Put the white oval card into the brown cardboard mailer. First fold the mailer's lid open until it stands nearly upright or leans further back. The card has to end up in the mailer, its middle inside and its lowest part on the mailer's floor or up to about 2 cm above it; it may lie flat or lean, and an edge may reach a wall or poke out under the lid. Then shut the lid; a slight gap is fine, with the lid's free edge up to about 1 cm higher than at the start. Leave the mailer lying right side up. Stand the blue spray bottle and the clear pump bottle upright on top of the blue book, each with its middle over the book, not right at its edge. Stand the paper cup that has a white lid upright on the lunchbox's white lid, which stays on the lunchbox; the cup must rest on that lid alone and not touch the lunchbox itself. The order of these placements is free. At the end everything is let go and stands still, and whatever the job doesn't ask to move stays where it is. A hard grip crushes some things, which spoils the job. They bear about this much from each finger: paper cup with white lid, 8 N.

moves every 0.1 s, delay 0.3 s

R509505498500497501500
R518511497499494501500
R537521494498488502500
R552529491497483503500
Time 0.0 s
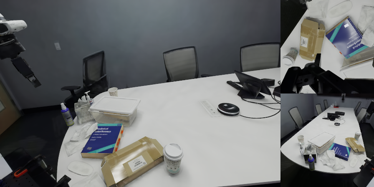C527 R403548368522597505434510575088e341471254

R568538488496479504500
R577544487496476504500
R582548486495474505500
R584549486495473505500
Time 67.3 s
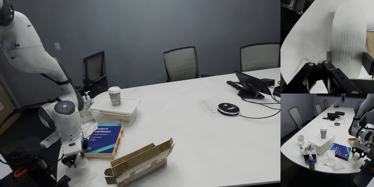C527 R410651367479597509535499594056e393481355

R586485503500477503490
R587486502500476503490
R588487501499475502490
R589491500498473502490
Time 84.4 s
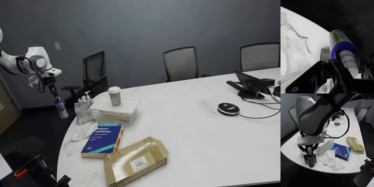C527 R348607458498600500439499579029e355480355

R574477433
R573482435503499499490
R573485437504498500490
R572489438504498500490
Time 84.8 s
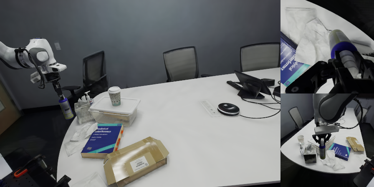C527 R369599440500600497440503580029e363468343

R572491440504498499490
R571496442504499499490
R570501444504499499490
R563512451505499499490
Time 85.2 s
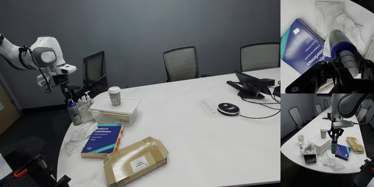C527 R393598421499600496440503580029e372461332

R557521458504498499490
R541530473504498498490
R528536486504499498490
R518533499503499497490e508514530
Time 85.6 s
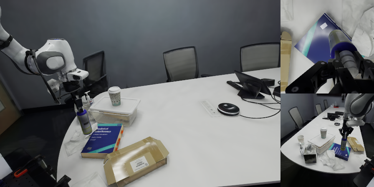C527 R413601402499600496440502580029e379458325

R513529506502499497490e507514530
R510518510502500497490
R511507512503500498490
R511500514503500498490
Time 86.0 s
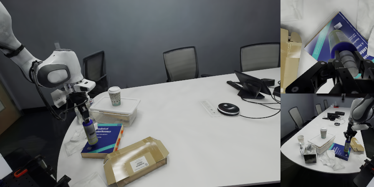C527 R420611394498600497440501580029e381460329

R511496515504500498490
R511495515503500498490
R511495514503500498490
R509496511502500498490
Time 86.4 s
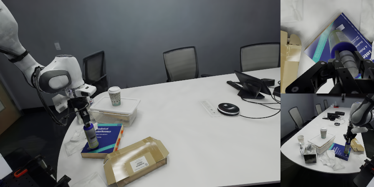C527 R420616393498600497439502580029e382462333

R506499507
R503501503
R501502500
R500501499
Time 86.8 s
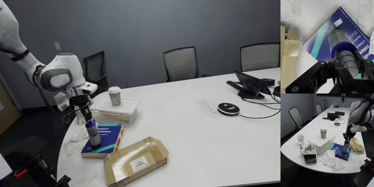C527 R422614397500600499440500580029e382462333

hold
hold
hold
hold
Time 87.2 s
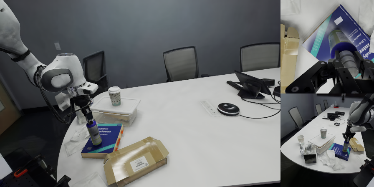C527 R423615397500600499439501580029e382462334

R500502500
R500506500
R500509500
R499511500
R500509500
R500507500
R501504501501500501532
R501502501501500501532
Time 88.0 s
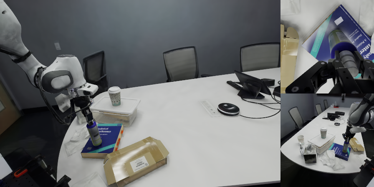C527 R423616397501600499439501580028e382463335

R501501501501500501532
R500501500500500501523
R499491498500500501513
R499480498
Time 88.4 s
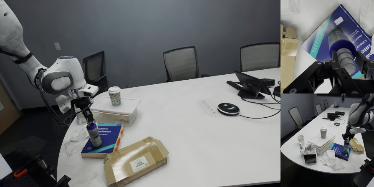C527 R423617397501600500439501579042e382464336

R498464500
R498451500
R496452515499500500500
R494459529500499500500
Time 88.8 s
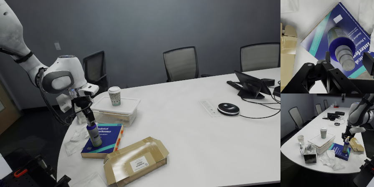C527 R424616398501600501439500579059e383463335

R493470550500497498500
R495479566500496497500
R490488579499495496500
R486495586499495496500
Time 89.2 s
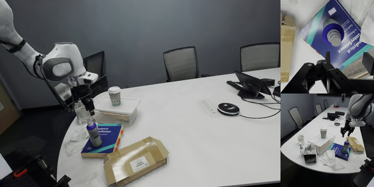C527 R425603405501600504436497577059e382460328

R479503589499495495500
R474508590500495495500
R468511590500495495500
R464512589500495496500
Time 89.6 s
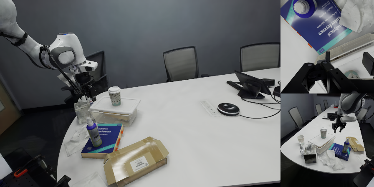C527 R421596428504600509430496572059e380463335

R461513587500495496500
R459514586501495495500
R455517583501495495500e486552548
R451519581501495495500e485556546
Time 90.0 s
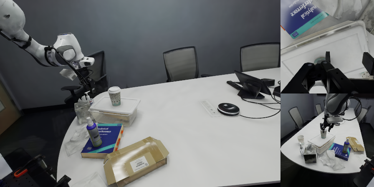C527 R411596455507599514424497565059e376472349

R447523574501495494500
R444525569501496493500
R447528559500496493500
R450529551500497493500
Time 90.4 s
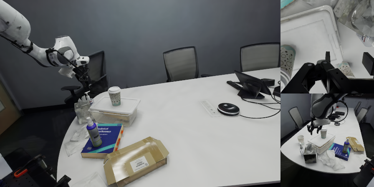C527 R395599478508598519419495558059e371484361

R465533540500498494500
R479536533500500494500
R492534523499501495500
R500530516498502495500
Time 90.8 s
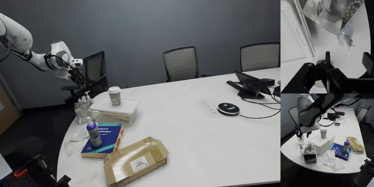C527 R378606495509597522415496553059e366499370

R502519509498502496500
R503510505498502496500
R503503502498502496500
R501501500498502497500
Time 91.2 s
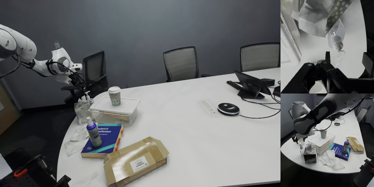C527 R374615501510597523414497551059e364510374

R501501499498502497500
R501502498498502497500
R500503498498502497500
R499503499
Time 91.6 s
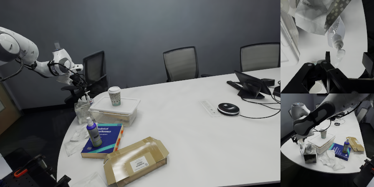C527 R374616503511597523414497551059e364513375

R499502499
hold
hold
hold
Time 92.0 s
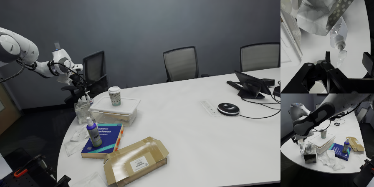C527 R375617502513597522415500553059e364514375

hold
hold
hold
hold
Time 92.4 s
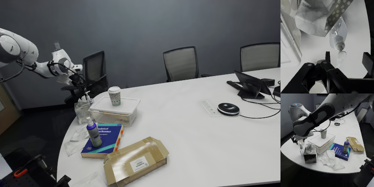C527 R374617502514597522415500553059e364515375

R501509501
R502518503
R503528505
R504534508
R505533510
R505530512
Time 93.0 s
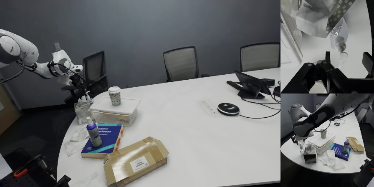C527 R375619502515597521415501553059e364516376

R505525513
R505523513
R504520512
R504518511
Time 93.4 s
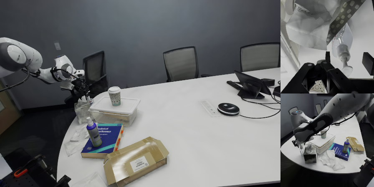C527 R376628503516597520415503553059e364524377

R502513509
R501508507502500503500
R501503506501501503490
R501501505501501503490
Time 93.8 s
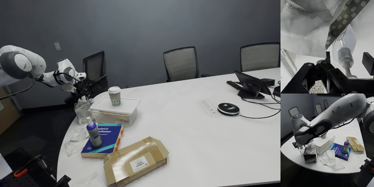C527 R377634504516597520415503552059e365532378

R501500504501501503493
R501501503
R500502502
R499502501
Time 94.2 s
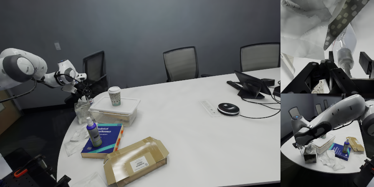C527 R377635505516596521415503553049e366535378

R498501501
R498500500
R498500500
hold
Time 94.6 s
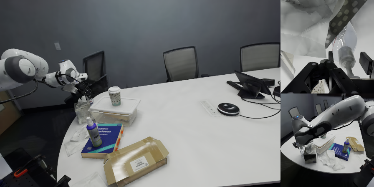C527 R378635506515597521416501554050e367536378

R499500500500499500460
R500500500500499499460
R500500500500499499460
R500500500500499499463
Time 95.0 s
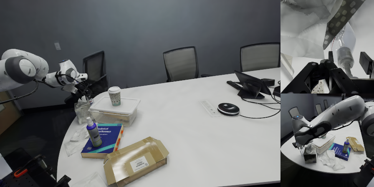C527 R377635506514597521416500554049e367536378

R500500500500499499473
R500500500500499499476
R500500500500499499476
R500500500500499500476
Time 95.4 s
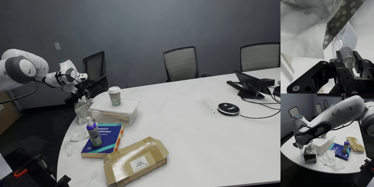C527 R377635506514597521416500554024e367536378

hold
hold
hold
hold
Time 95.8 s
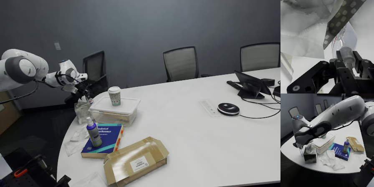C527 R377635506514597521415500553024e367536378

R499489502
R499479504
R497461508
R496446510
R500429504499502500490
R503417497498503500490
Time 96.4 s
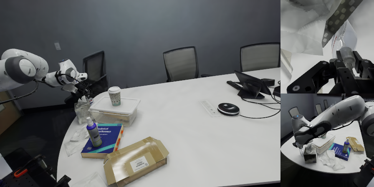C527 R377634507514597522415500552024e367535378

R513413480497508500490
R521413463496513500490
R528418446496517500490
R531422433496519501490
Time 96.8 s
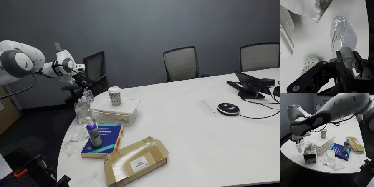C527 R376615512514596525415498553024e367527377

R536436418496521502490
R539448407496521502490
R543470399496522502490
R544487396498522502490e510419438
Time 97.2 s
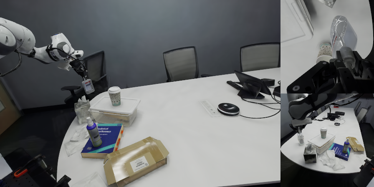C527 R385590505518596523422499563024e366505372

R543507396499521501490e512433442
R541518398500519501490
R539525401501518501490
R538528405501518501490
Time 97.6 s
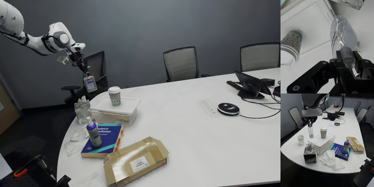C527 R401580483521596516437501578024e367483360

R537529409502518501490
R536530412502517501490
R534532416503516501490
R533535419503516501490
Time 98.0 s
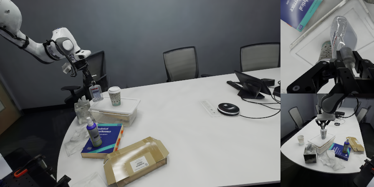C527 R417589458524597510452503588024e371473350

R529540429503515501490
R524544438502514501490
R514545457502510501490
R508546473503507500490
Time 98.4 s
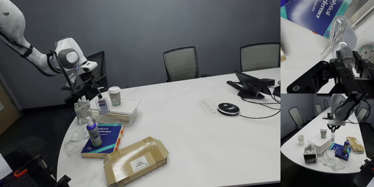C527 R432601435525597506467503594024e374470347

R500539488503504500490
R496533496503503501490
R494520501503502501490
R495509503503502501490
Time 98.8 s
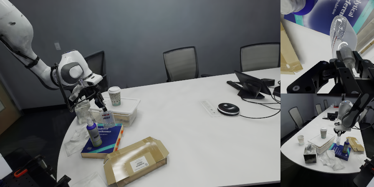C527 R439614421526597504475503597024e377472349

R496502504503502501490
R496498504503502501490
R496498504503502501490
R496498503502502501490
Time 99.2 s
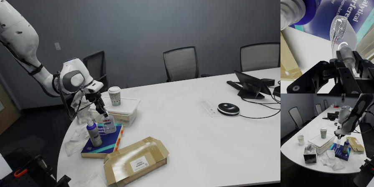C527 R439621420526596504475503597024e378476353

R497499502502502501490
R497498501
R498498500
R499498499
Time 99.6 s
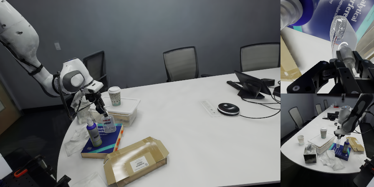C527 R438621420526596505476502597024e378476353

R499498499
R499498499
R499498498
R499499498
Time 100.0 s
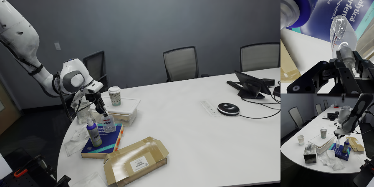C527 R438621421526597506477500597024e378476353

R499500497
R499500497
R499500497
R499500498
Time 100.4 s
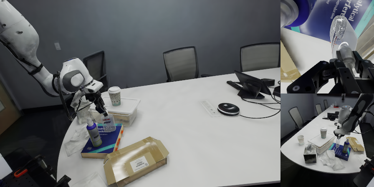C527 R438621421525597506477500597024e379475353

hold
hold
hold
hold
R500504500
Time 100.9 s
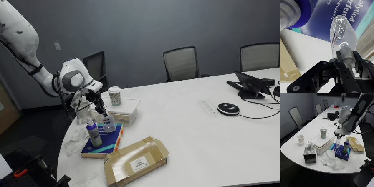C527 R438621421525597506477500597024e379475353

R500507500
R500510500
R501512500
R502511501
R503510502
R504509503500500499536
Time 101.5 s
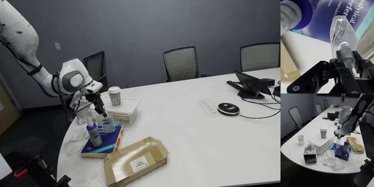C527 R437621420525597505477500597024e379475353

R504508503500500499536
R504507504501500499536
R504505505501501499527
R501495504501501499518
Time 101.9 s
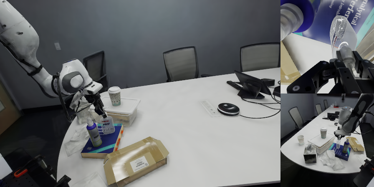C527 R437622419525597505477501597028e379476353

R498485503500501500508
R493469501
R488454497
R485442494
